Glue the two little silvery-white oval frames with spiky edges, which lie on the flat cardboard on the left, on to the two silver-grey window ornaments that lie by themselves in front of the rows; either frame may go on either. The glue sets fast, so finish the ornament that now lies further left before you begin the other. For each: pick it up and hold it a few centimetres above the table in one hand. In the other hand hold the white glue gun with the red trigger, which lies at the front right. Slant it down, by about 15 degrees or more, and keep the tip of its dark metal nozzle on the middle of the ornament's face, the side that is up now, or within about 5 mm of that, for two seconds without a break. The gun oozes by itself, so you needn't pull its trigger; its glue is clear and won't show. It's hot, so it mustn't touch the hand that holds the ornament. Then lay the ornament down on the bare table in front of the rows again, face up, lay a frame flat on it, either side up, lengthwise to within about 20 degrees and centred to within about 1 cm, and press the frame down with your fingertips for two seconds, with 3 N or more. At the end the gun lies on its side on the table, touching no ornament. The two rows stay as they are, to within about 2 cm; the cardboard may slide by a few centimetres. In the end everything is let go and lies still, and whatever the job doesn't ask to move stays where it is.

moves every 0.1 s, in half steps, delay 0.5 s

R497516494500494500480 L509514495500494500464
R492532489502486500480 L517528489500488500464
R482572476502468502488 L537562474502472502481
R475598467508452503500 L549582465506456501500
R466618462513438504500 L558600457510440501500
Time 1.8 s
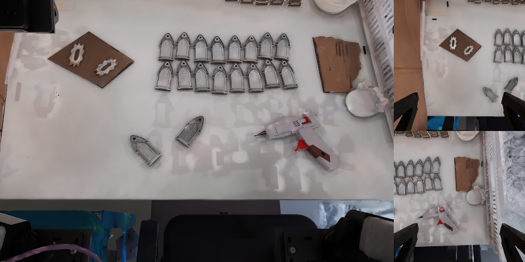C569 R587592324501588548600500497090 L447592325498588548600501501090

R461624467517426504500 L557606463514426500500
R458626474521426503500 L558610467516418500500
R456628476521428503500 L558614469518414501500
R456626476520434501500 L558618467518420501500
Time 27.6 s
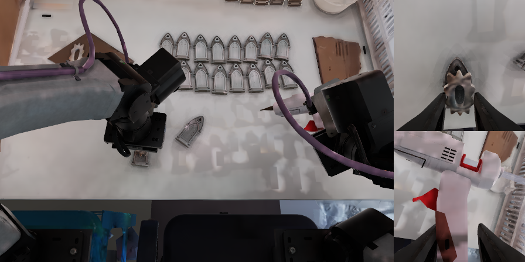C569 R570635301518586548586463535041 L481662305500600503599500488030

hold
hold
hold
hold
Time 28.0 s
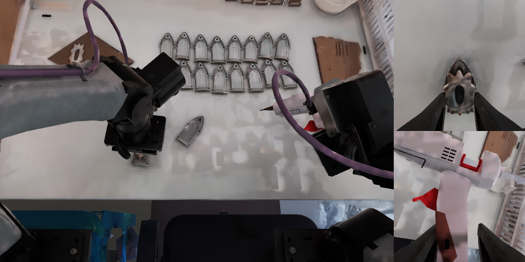C569 R570635301518586548586463535041 L480664304499600501599501489030

L498498500500500500518
L498496500500500502518
L498480500500500502511
L498466500
L500456502
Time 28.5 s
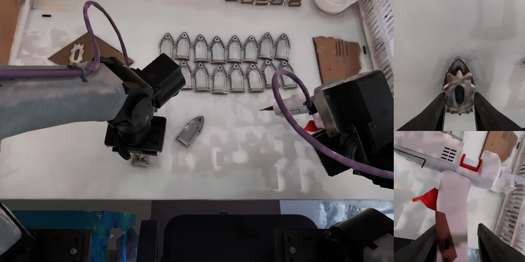C569 R570635301518586548586463535041 L480665304499600500599501489030

L505448507
L508452511506500497465
L503460508506500497465
L503476506504500497482
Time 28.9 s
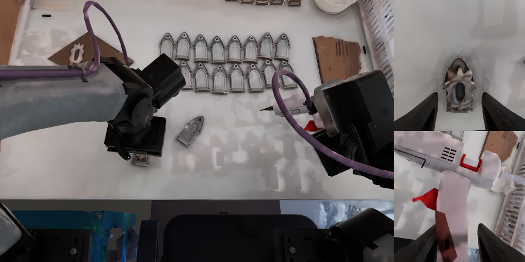C569 R570635301518586548586463535041 L480665303498600500599501489047

L503486508
L505502509
L505516509
L505524507
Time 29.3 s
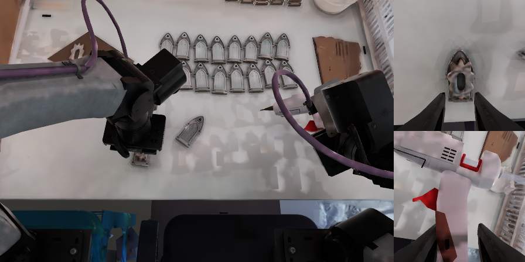C569 R570635301518586548586463535041 L480661303498600499599502489022

L501528506
L503526506
L505522507
L505514507
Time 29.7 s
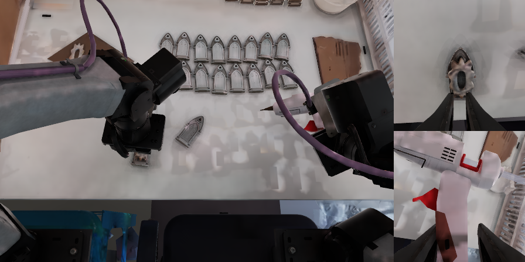C569 R570635301518586548586463535041 L480661303498600499599502489013

L503514506
L501514506
L503514504
L503514504
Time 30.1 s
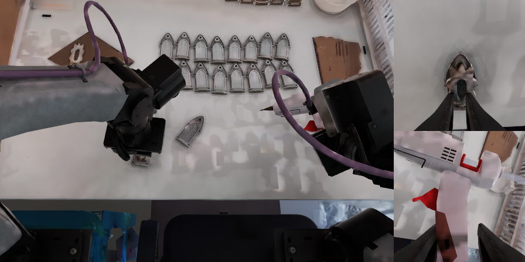C569 R570635301518586548586463535041 L480664303498600499599502489013

L503514504
L501514506
L501514506
L501514506
L503514504
L503514504
L503514504
L501514506
L501514506
L501514504
L503514504
L503514504
L503514504
L501514506
L501514506
L501514506
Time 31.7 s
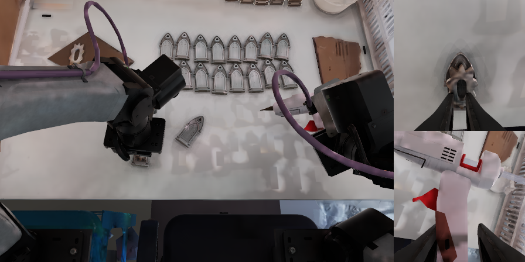C569 R570635301518586548586463535041 L480664303498600499599502489013

L503514504
L503514504
L503514504
L501514506
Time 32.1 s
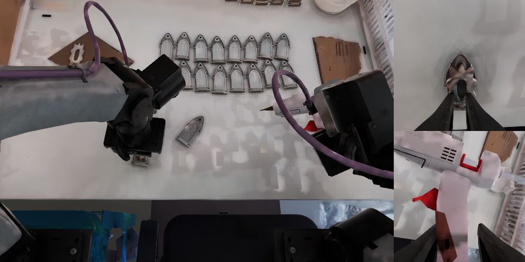C569 R570635301518586548586463535041 L480664303498600499599502489013

L501514506
L501514506
L503514504
L503514504
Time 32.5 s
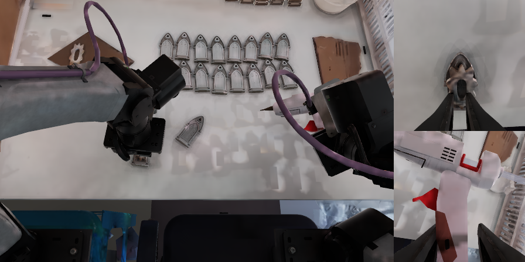C569 R570635301518586548586463535041 L480664303498600499599502489013

L503514504
L501514506
L501496504
L503480504
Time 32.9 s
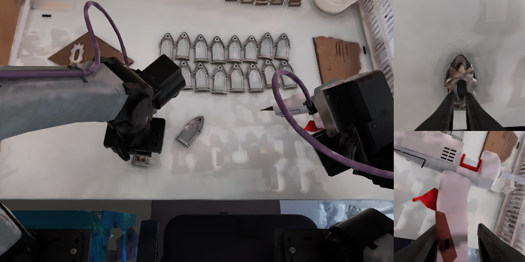C569 R570635301518586548586463535041 L480664303498600499599502489013

L503444504
L505408507
L516400514515508494540
L524412515529516490540
L526446510539524490523
L531470516549530491500
L534484525557534488500
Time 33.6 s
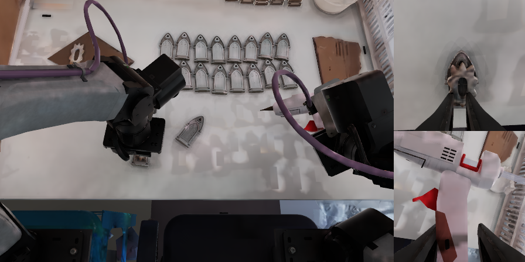C569 R570635301518586548586463535041 L480663302497600498599502489013

L544484538564536485500
L566480551564540479500
L586478560561546477500
L596496561545546479500
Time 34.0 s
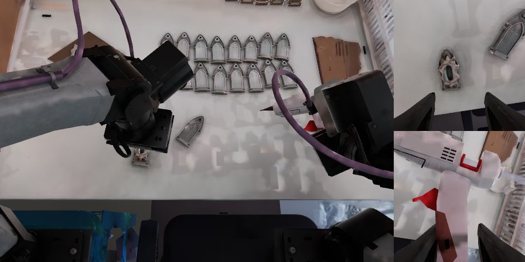C569 R570635301518586548586463535041 L484652303504599511598498481053

L597514557532544485500
L571532544521532491500
L549530531515520492500
L538504525514512488500
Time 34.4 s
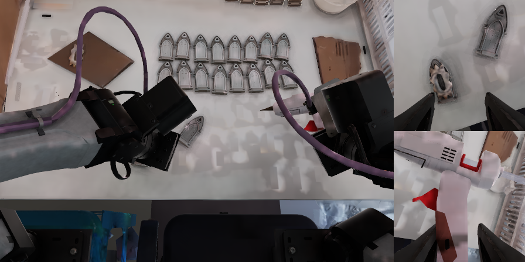C569 R570635301518586548586463535041 L488654303512594531592501461054

L529492520512508488500
L523486517509506491500
L516488514507504493500
L514490510507504495500
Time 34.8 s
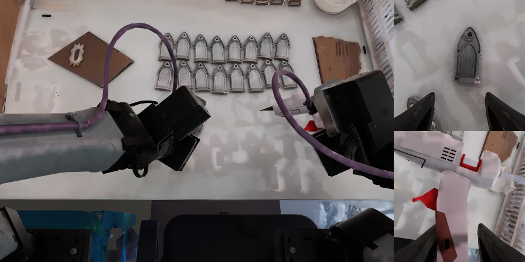C569 R570635301518586548586463535041 L498660307522590537583503445054

L512490510505502495500
L509492509505502495500
L505494507
L503496506
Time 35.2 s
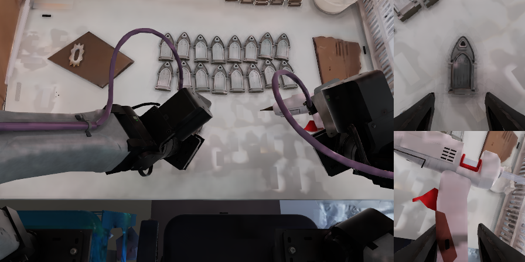C569 R570635301518586548586463535041 L501661309525588539582502442054

hold
hold
hold
hold
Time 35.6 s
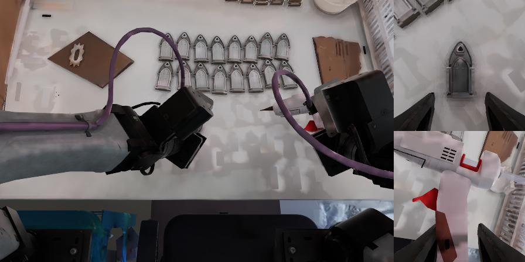C569 R570635301518586548586463535041 L502661310528587541581502441054

L499510504
L501522508500502500500
L501534508
L503542506
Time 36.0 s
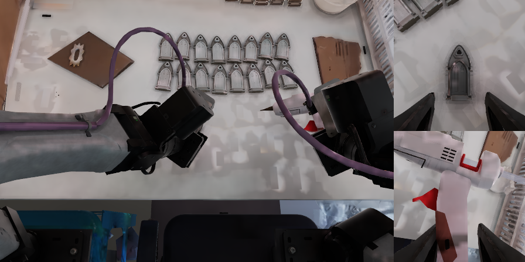C569 R570635301518586548586463535041 L502660310528587541581502441054

L505532503
L507522503
L509510505
L507506503
L504504501
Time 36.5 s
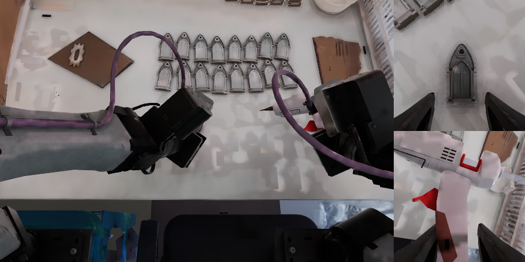C569 R570635301518586548586463535041 L502664311528587541581502441054

L502504500
L500504500
L500506498
L498506498
